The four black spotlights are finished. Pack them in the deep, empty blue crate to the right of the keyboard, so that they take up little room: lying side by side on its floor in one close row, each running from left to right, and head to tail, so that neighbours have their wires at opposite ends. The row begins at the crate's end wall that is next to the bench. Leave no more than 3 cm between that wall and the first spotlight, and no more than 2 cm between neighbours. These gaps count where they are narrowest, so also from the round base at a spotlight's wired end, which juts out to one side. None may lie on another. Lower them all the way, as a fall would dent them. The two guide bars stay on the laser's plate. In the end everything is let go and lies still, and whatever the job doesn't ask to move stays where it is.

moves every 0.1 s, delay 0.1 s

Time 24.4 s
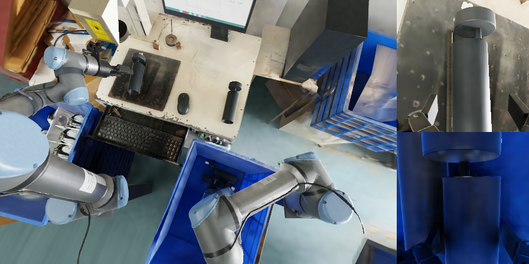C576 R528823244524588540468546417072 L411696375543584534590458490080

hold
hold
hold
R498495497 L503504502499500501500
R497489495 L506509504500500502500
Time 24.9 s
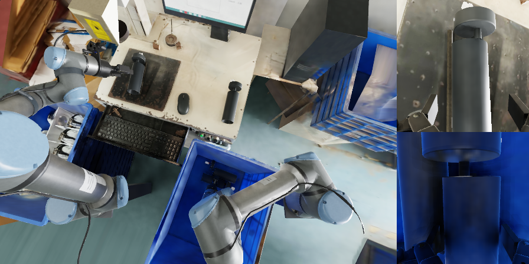C576 R528823244525588540468546417071 L411696375543584534590458490080

R494476489 L512520508500500504500
R492467486 L515528511501499505500
R490449486501505503500 L516530511500499503500
R490437489501511505500 L513526511
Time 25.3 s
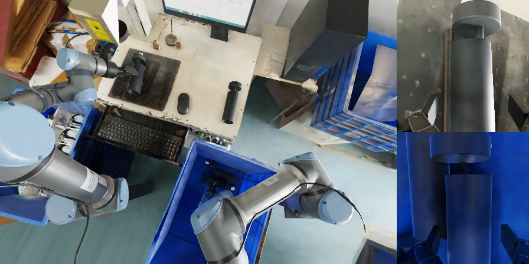C576 R525814240524588540467546417071 L415704378539586535592463490080

R492425499502520511500 L509520508
R494422506502526515500 L507515507
R498421516503532519500 L503507503500500500460
R499422520502534520500 L502502502500500500460
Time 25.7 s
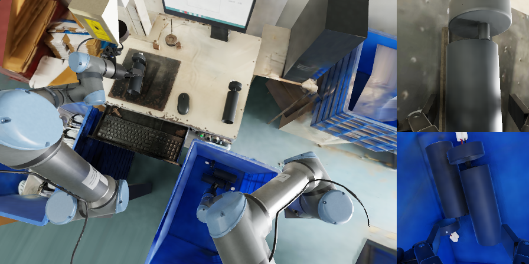C576 R522787240521591536441541430071 L418711381538586535592463490080

R501427523502534521500 L500499500500500500460
R501429524501534521500 L500500500500500500460
R502434524501535521500 L500499500500500500460
R502436526500535520500 L500499500500500500460
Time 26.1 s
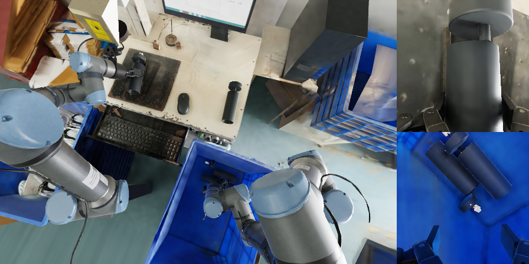C576 R522760248511595531409522465071 L419711381538586535592463490061

R504441526499535520505 L500499500500500500460
R503443527498535520500
R505447527497536519506
R505449527497536518500
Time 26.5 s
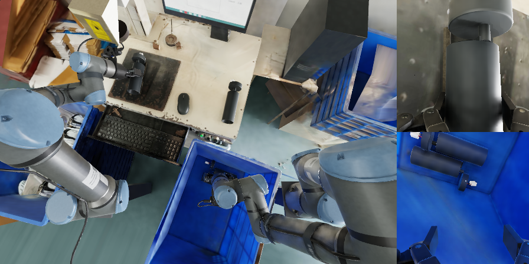C576 R523738257499596527400496509076 L419711381538586535592463490061

R507454527496536518500
R508457528496536517500
R509463529495537516500
R510466529494537515500
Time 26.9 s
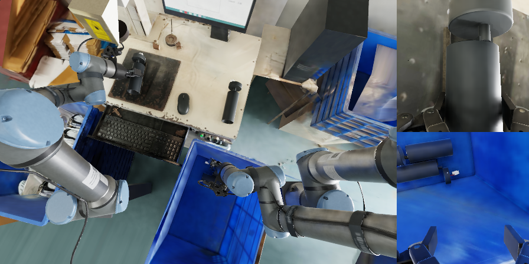C576 R525721267489596525418477553077 L419711381538586535592463490061

R511471529493538514500
R512472530493538513500
R512475531492538513500
R513476531492537513500
